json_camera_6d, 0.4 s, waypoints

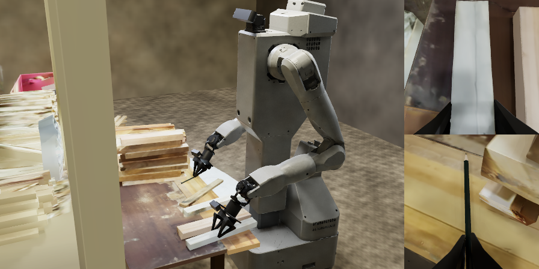R -37 213 2222, -50 82 -27, -73 -24 64, 6. L 60 396 1695, -57 82 -7, -52 -29 80, 41. Camera 979, 0 -94 -34
{"right": {"position": [-0.037, 0.213, 2.222], "rotation": [-0.459, -0.517, -0.722, -0.731, -0.242, 0.638], "gripper": 0.006}, "left": {"position": [0.060, 0.396, 1.695], "rotation": [-0.637, -0.494, -0.592, -0.518, -0.294, 0.803], "gripper": 0.041}}

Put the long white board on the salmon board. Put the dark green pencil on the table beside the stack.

{"right": {"position": [-0.031, 0.187, 2.190], "rotation": [-0.463, -0.518, -0.720, -0.732, -0.236, 0.640], "gripper": 0.000}, "left": {"position": [0.054, 0.351, 1.693], "rotation": [-0.643, -0.496, -0.584, -0.504, -0.300, 0.810], "gripper": 0.000}}
